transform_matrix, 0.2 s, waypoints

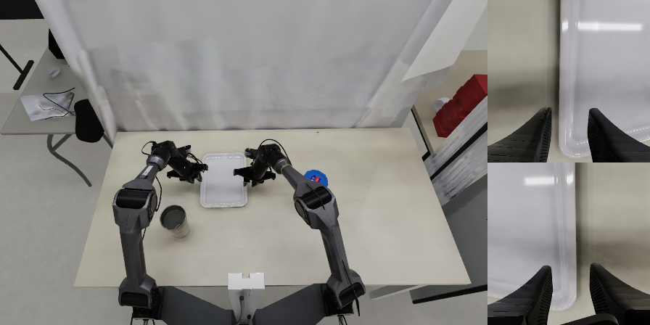R 415 -30 58, -3 31 -95, 1 -95 -31, 29. L 431 182 72, 0 -31 -95, 1 -95 31, 28. Camera -104 -16 1066, 52 1 -85, -2 -100 -2
right matrix: 0.999 0.010 -0.032 0.415 0.019 -0.949 0.314 -0.030 -0.027 -0.314 -0.949 0.058; gripper: 0.029
left matrix: 1.000 0.014 -0.004 0.431 0.012 -0.950 -0.312 0.182 -0.009 0.312 -0.950 0.072; gripper: 0.028

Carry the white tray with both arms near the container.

right matrix: 1.000 0.008 -0.024 0.416 0.015 -0.948 0.317 -0.030 -0.020 -0.318 -0.948 0.061; gripper: 0.028
left matrix: 1.000 0.016 -0.019 0.429 0.010 -0.948 -0.320 0.180 -0.023 0.319 -0.947 0.067
